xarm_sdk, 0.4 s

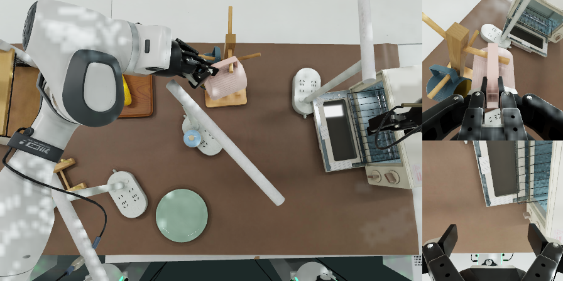R 534 -440 304, -15 0 -99, -2 -100 0, 88. L 685 -10 333, 11 -72 -69, -86 -41 29, 15. Camera 456 -6 864, 11 0 -99, -1 -100 0
right.set_servo_cartesian([534.1, -440.2, 304.4, 179.8, 8.4, -1.0])
right.set_gripper_position(850)
left.set_servo_cartesian([685.0, -9.7, 333.0, 157.2, -41.8, -49.0])
left.set_gripper_position(148)

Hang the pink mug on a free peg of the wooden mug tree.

left.set_servo_cartesian([691.2, -8.3, 327.9, 158.5, -40.6, -50.5])
left.set_gripper_position(0)
